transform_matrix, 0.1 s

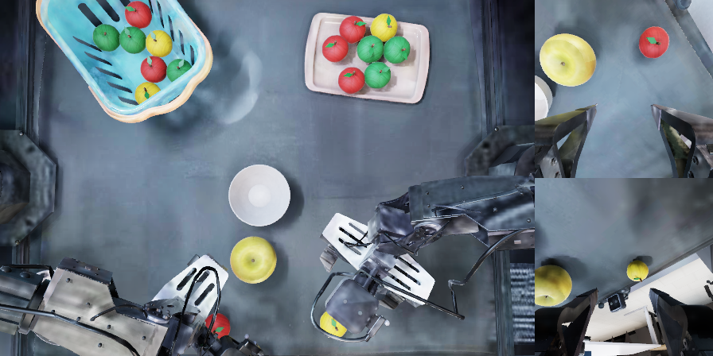R -152 -134 120, -50 21 -84, -59 -79 16, 61. L -163 103 114, -3 -4 -100, -76 65 0, 62. Camera -34 -9 719, 7 0 -100, -1 -100 0
right matrix: 0.629 -0.593 -0.502 -0.152 -0.579 -0.789 0.207 -0.134 -0.518 0.161 -0.840 0.120; gripper: 0.061
left matrix: -0.649 -0.761 -0.026 -0.163 -0.760 0.649 -0.036 0.103 0.045 -0.004 -0.999 0.114; gripper: 0.062

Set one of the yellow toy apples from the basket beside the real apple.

right matrix: 0.670 -0.608 -0.426 -0.075 -0.603 -0.780 0.165 -0.130 -0.433 0.146 -0.889 0.149; gripper: 0.062
left matrix: -0.470 -0.882 -0.023 -0.084 -0.880 0.471 -0.059 0.118 0.063 -0.007 -0.998 0.140
